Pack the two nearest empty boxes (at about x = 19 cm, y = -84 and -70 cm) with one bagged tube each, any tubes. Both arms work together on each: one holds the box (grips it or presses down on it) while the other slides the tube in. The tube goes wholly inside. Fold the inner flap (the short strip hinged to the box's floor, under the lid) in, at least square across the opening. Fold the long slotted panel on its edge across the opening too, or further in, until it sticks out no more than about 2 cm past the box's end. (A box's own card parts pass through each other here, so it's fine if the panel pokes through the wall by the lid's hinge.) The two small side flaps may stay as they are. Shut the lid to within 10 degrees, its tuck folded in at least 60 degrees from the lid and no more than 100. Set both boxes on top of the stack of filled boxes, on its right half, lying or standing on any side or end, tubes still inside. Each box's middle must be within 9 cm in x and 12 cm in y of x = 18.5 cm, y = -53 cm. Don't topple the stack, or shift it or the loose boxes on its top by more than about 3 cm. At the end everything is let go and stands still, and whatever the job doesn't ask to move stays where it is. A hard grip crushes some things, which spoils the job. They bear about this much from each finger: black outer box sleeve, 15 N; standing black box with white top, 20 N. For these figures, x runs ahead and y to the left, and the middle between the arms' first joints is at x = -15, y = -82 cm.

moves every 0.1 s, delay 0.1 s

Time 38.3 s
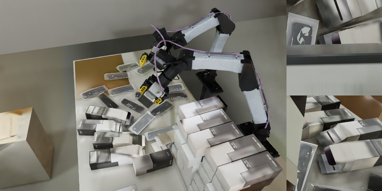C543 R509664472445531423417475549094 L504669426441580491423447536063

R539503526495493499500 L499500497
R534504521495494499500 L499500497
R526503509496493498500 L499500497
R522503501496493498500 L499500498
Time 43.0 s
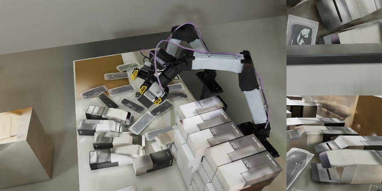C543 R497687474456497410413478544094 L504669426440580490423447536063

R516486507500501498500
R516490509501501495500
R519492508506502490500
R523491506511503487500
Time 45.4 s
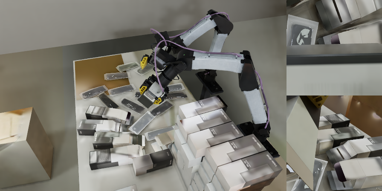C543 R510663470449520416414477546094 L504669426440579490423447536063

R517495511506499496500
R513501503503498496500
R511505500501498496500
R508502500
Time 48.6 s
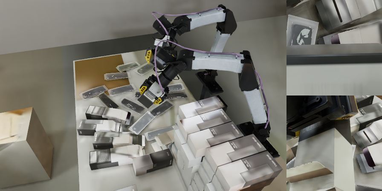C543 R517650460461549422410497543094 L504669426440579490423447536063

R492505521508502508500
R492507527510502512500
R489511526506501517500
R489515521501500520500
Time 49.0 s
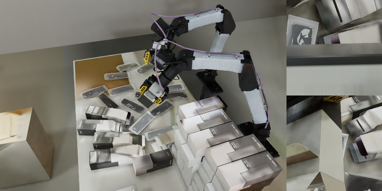C543 R515654465458552426411491544094 L504669426440579490423447536063

R483514512496499521500
R477508502492497523500
R474500490488496521500
R473498483484495518500
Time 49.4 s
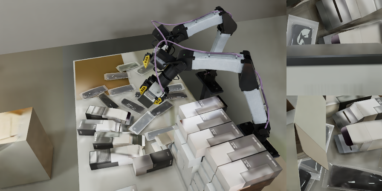C543 R513664470451546425413480545094 L504669426440579490423447536063

R476499478484496513500
R481498476485497509500
R486493477490498507500
R490492478494498505500
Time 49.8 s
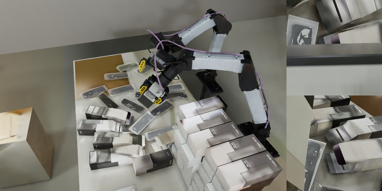C543 R507669465450532420414478545094 L504669426440579490423447536063

R495493486497498503500
R498496492
R505496507500498500500
R512496517
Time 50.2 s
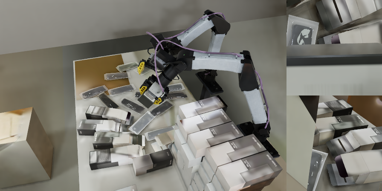C543 R506668462451529418413477544094 L504669426440579490423447536063

R519494530
R523491540
R521491533500499502500
R519495523
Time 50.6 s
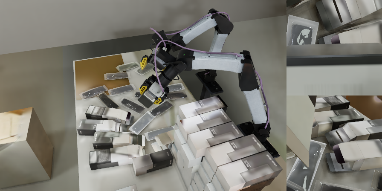C543 R510667473449529419414477546094 L504669426440579490423447536063

R514499509
R510500502
R506499499
R504498499
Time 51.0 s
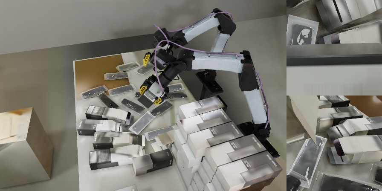C543 R513666477450529418414476544094 L504669426440580490423447536063

R503498499
R503497499
R502497500
R501498500
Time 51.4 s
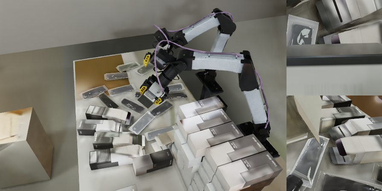C543 R514666477451529418413477544094 L504669426440580490423447536063

hold
hold
hold
R493504505502507494478 L510492498495507496500
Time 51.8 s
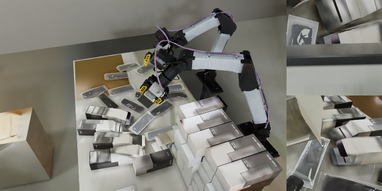C543 R514666476451529417413477543094 L504669426440580490423447536063

R487509510505512488478 L519484496490514492500
R475510517509520482488 L531462492484524490500
R465508522512526478500 L538440490480530490500
R458509525514529476500 L541424488479534493500
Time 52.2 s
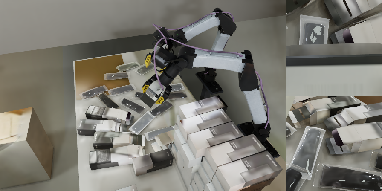C543 R511667479446537424416483551073 L508666425445583490425457551063

R459515526514530473500 L544418486478535494500
R463518525515529471500 L545422480478534497500
R465518526515530471500 L544430475477533499500
R468517526515530471500 L541457458478527496500
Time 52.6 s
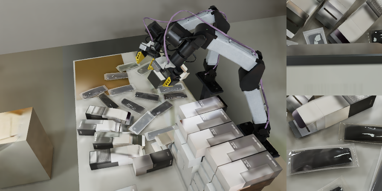C543 R499666486439557445429492570073 L517638423440579494448467579063

R470518526515530471500 L538471445479522495500
R470517526515529472500 L534487433483516492500
R471516525515529473500 L530491429486512493500
R475513520513524478500 L527494430488511494500
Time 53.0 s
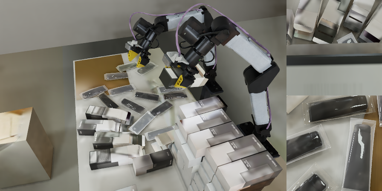C543 R486666493444576468448498585073 L527628404441580490462484591063

R480511515510519483500 L526497433489511494500
R490511509507512489500 L525496434490512495500
R495509504505507493500 L524495435491512497500
R500509501503504496500 L524495435491512498500
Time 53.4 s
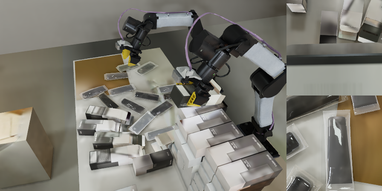C543 R479666497451585482462498592073 L534628378447583484464496593063

R498507499503502498500 L524495437491511499500
R496506499502502499500 L520501444493510498500
R496506499502502499500 L516508451495508496500
R496506499 L510519467499507494500
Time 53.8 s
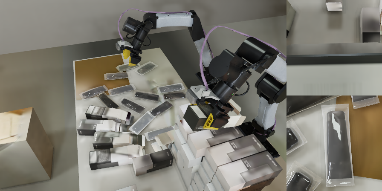C543 R480667497452586483463498593073 L542628355449584479467503594063

R496506499 L505531478502505491500
R496506499 L504533491505504490500
R496504499 L505528498506503491500
R497501500 L505519498505502492500
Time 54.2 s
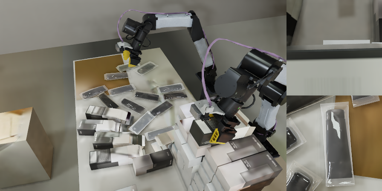C543 R480668497453587485464497593073 L546635348455588482470504595063

R498498501 L505516498504501492500
R499498500 L504513498503501493500
L503510498502501495500
L503507498502501497500
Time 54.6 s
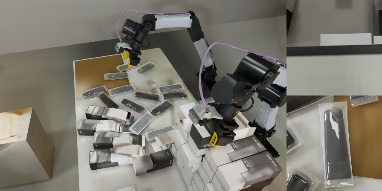C543 R479669497453587486465496593073 L546638348459590485471503596063

L503506498502501497500
L503506498501501497500
L501505498
L500503499
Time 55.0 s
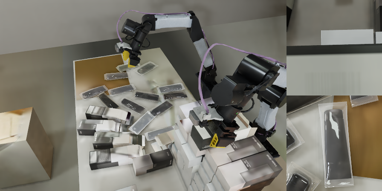C543 R479669497453587486465496593073 L547639348461591486472503596063

L500502499
hold
hold
hold
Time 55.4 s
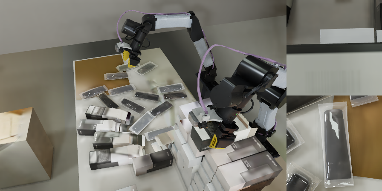C543 R479669497453587486465496593073 L547639348462591486472503596063

hold
hold
hold
hold
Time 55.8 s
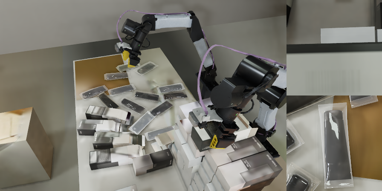C543 R479669497453587485465496593073 L547639347462591486473503596063

L499499500500499501521
L499499500500499501521
L499499500500499501512
hold
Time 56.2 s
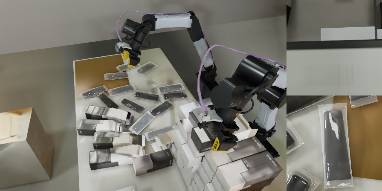C543 R479669497452587485465496593073 L547639347462591486473503596083

hold
hold
L499499500
L498499499
L499493500498500504500
